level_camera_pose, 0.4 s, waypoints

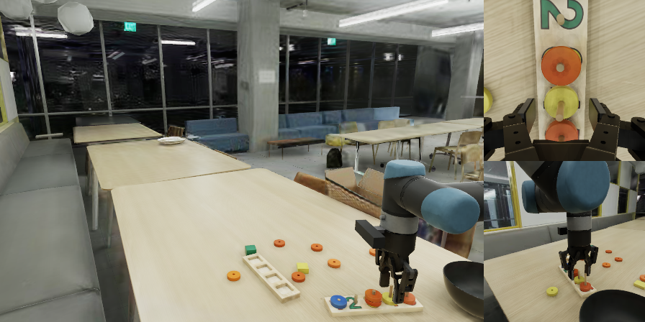R 342 464 649, 0 100 0, -7 0 100, 52. Camera 509, 0 23 97, 100 1 0
R586616412500600500493500600052

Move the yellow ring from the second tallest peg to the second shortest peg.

R586619412500600500493500600052
